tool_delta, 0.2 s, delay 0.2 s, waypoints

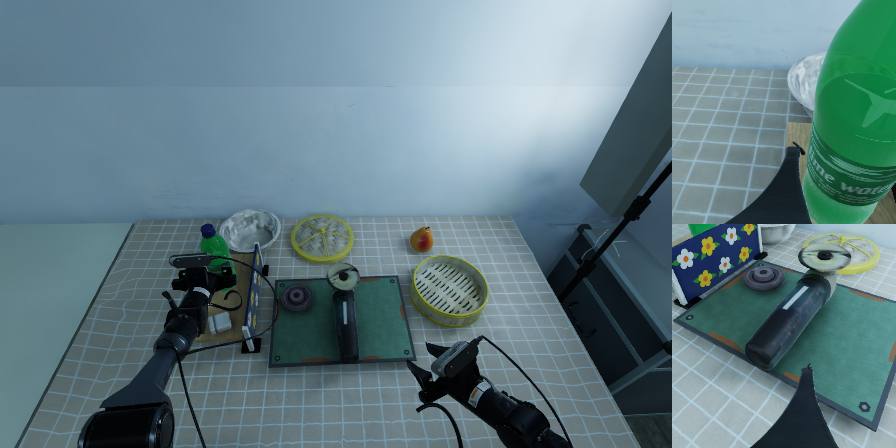R 189 719 325, -54 43 72, 80 0 60, 54. L -306 720 557, -10 39 91, 99 1 10, 72. Camera 925, 1 71 71, 100 -1 0

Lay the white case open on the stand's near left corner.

R500500500501499500501 L453477453505473496498
